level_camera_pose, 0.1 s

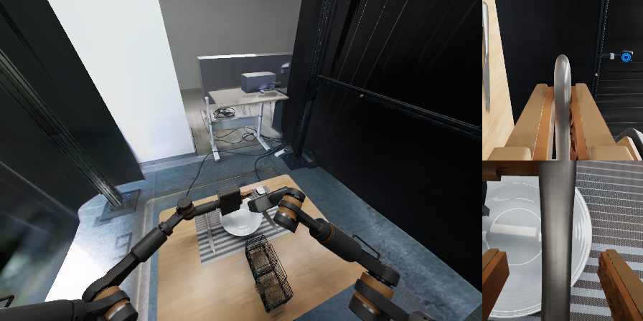R 75 571 406, -25 82 51, 90 0 44, 39. L 40 581 459, 92 1 38, 1 -100 1, 6. Base. Camera 741, 0 64 77, 100 0 0
R519643352475582551590500544039 L510645365592501538501400501006 B500500500

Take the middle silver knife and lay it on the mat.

R519643352475582551590500544040 L510645365592501538501400501000
